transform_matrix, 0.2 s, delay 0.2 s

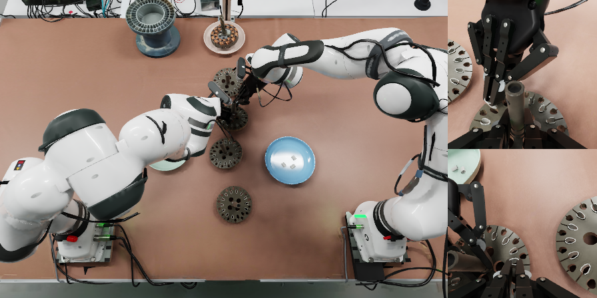R 476 -28 48, -22 54 -81, 96 -4 -29, 8. L 428 -15 55, 31 -63 -71, -80 -58 16, 18. Camera -93 25 1043, 34 0 -94, 0 -100 0
right matrix: 0.189 0.956 -0.224 0.476 0.841 -0.039 0.540 -0.028 0.508 -0.291 -0.811 0.048; gripper: 0.008
left matrix: 0.509 -0.802 0.313 0.428 -0.518 -0.575 -0.634 -0.015 0.688 0.160 -0.708 0.055; gripper: 0.018

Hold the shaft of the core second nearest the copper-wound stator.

right matrix: 0.191 0.955 -0.227 0.474 0.839 -0.039 0.543 -0.027 0.509 -0.294 -0.809 0.038; gripper: 0.000
left matrix: 0.509 -0.802 0.312 0.428 -0.518 -0.575 -0.633 -0.015 0.688 0.160 -0.708 0.055; gripper: 0.000
